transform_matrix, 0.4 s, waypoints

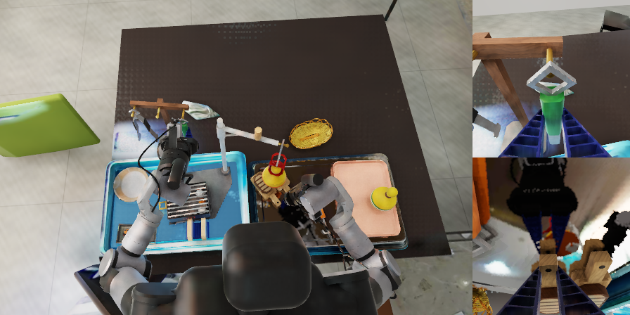R 390 -191 56, 27 15 -95, -50 87 0, 20. L 589 175 245, 91 -14 -39, -15 -99 0, 22. Camera 6 25 1356, 38 -2 -92, -7 -100 -1
right matrix: -0.824 -0.497 0.273 0.390 -0.473 0.868 0.151 -0.191 -0.312 -0.005 -0.950 0.056; gripper: 0.020
left matrix: 0.386 -0.155 0.909 0.589 -0.057 -0.988 -0.144 0.175 0.921 0.004 -0.390 0.245; gripper: 0.022

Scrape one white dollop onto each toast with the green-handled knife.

right matrix: -0.824 -0.498 0.272 0.390 -0.475 0.867 0.151 -0.190 -0.311 -0.005 -0.950 0.055; gripper: 0.000
left matrix: 0.387 -0.151 0.910 0.581 -0.058 -0.988 -0.140 0.178 0.920 0.001 -0.391 0.246; gripper: 0.000
